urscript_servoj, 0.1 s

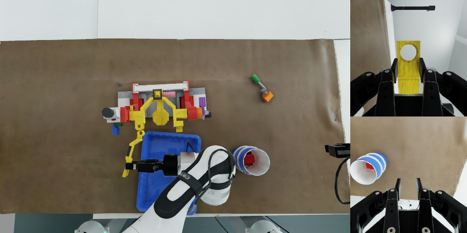R joints 0 -24 -6 -121 -3 98 -8, 429 -454 307, 0 0 -100, 8 -100 0, 31. L joints -59 36 -6 -89 48 45 123, 371 158 194, 1 100 -1, 0 1 100, 36. Camera 459 2 858, 12 0 -99, -1 -100 0
servoj([0.0079, -0.4174, -0.1108, -2.1159, -0.0445, 1.7053, -0.1366]) # right
rq_move(164) # right
servoj([-1.0210, 0.6232, -0.1061, -1.5616, 0.8307, 0.7789, 2.1439]) # left
rq_move(150) # left

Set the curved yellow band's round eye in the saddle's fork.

servoj([-1.0173, 0.6299, -0.1000, -1.5510, 0.8374, 0.7748, 2.1521]) # left
rq_move(254) # left
